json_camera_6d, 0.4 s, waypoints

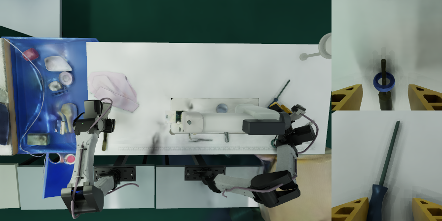R 552 -24 1006, 6 -85 52, 88 29 37, 44. L -288 63 981, -5 2 100, 99 13 4, 45. Camera 1010, 3 13 -99
{"right": {"position": [0.552, -0.024, 1.006], "rotation": [0.468, -0.435, -0.769, 0.882, 0.290, 0.372], "gripper": 0.044}, "left": {"position": [-0.288, 0.063, 0.981], "rotation": [0.124, -0.992, 0.029, 0.991, 0.125, 0.042], "gripper": 0.045}}

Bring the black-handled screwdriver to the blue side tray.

{"right": {"position": [0.529, -0.019, 1.006], "rotation": [0.481, -0.439, -0.759, 0.875, 0.302, 0.379], "gripper": 0.044}, "left": {"position": [-0.289, 0.065, 0.995], "rotation": [0.119, -0.992, 0.032, 0.992, 0.120, 0.040], "gripper": 0.044}}
